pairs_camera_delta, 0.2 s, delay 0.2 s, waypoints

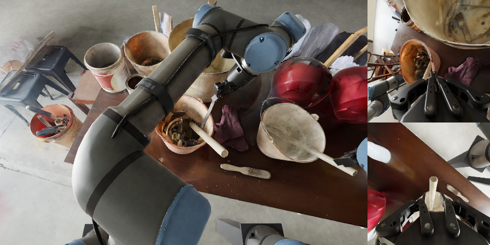R 513 115 545, 0 43 90, -90 39 -19, 42. L 121 -92 645, -46 46 76, 79 -18 59, 4. Camera 790, 0 -43 -90

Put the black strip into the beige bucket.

R: position x=+0 y=+0 z=+0 rotation rx=-0.1 ry=-0.2 rz=+0.1 grip=+1 | L: position x=+9 y=-29 z=-20 rotation rx=+0.1 ry=+0.0 rz=+0.0 grip=-3
